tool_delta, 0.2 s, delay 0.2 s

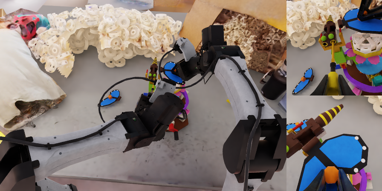R 121 508 526, -52 69 51, 75 8 66, 16. L 34 509 410, 4 35 94, 94 32 -16, 12. Camera 752, 0 78 62, 100 0 0

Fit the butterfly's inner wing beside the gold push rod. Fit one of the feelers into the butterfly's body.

R494498508499498499484 L500500500500500500488
